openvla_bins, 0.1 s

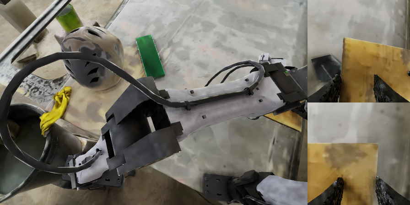R 467 27 477, -4 -8 100, 91 41 7, 42. L 325 -28 469, 46 -10 89, 88 17 -44, 42. Camera 552, -6 -37 -93

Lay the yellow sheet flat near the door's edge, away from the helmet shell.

133 134 132 128 128 131 115 134 134 132 128 127 132 114
